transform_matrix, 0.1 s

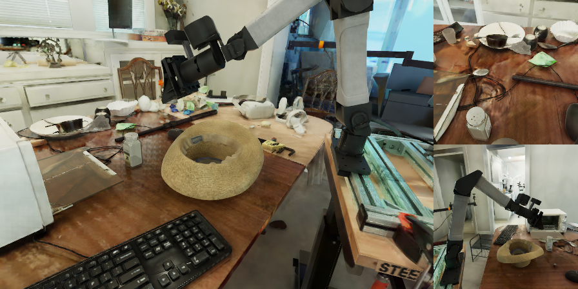R 505 66 217, 88 -14 -46, -17 -98 -2, 40. Camera 169 671 389, 27 -87 -41, -95 -32 5
matrix: 0.450 -0.173 0.876 0.505 -0.100 -0.985 -0.143 0.066 0.888 -0.023 -0.460 0.217; gripper: 0.040

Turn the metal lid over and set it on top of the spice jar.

matrix: 0.376 -0.238 0.896 0.508 -0.098 -0.971 -0.217 0.091 0.922 -0.007 -0.388 0.188; gripper: 0.000
